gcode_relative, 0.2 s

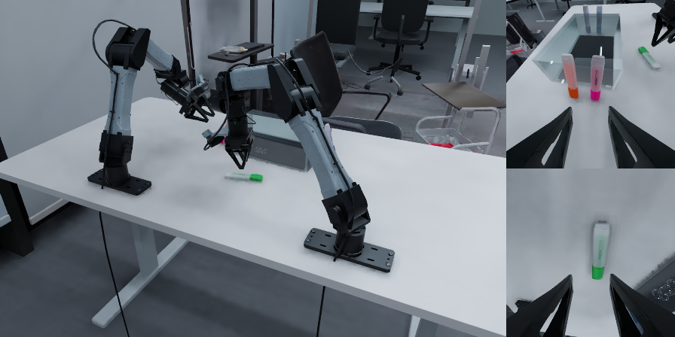R 181 22 68, -4 -13 -99, 96 27 -7, 51. L 385 268 98, 13 -83 -55, -99 -13 -4, 51. Camera -723 -464 616, 78 39 -49, 44 -90 -1

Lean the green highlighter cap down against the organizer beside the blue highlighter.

T1 G91 G1 X-5.5 Y7.5 Z-11.5 A-1.6 B-1.7 C0.4 S52.2
T2 G91 G1 X0.0 Y0.0 Z0.0 A0.0 B0.0 C0.0 S51.9
